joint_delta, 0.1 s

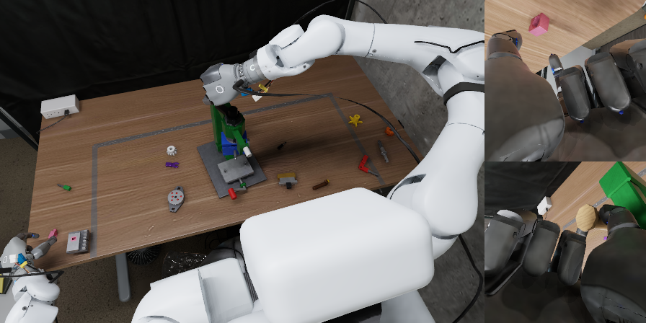R joints 59 -52 -99 -117 -53 36 12, 542 17 381, 82 -3 -58, -4 -100 1, 17, tips -59 -150 230, -57 -176 231, -30 -144 134, -9 -147 131, 10 -154 122. L joints 118 64 -29 -99 -20 14 25, 386 637 58, 47 -18 -87, 36 93 0, 41, tips -63 143 225, -64 196 226, -30 153 127, -9 155 124, 10 161 115. Camera -82 119 993, 52 -14 -84, -27 -96 0

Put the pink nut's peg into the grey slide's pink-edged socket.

R498508501495506490512488t500500500 L500500500500500500500499i500500500r500500500
